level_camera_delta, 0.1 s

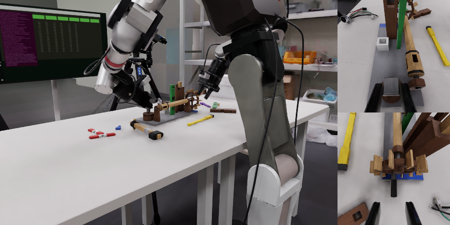R 170 237 1342, -51 81 -28, -74 -24 63, 37. L -97 239 1116, 52 59 62, 76 0 -65, 26. Camera 316, 0 24 97, 100 0 0

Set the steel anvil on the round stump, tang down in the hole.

R500500500500500500499 L500502500500500500488
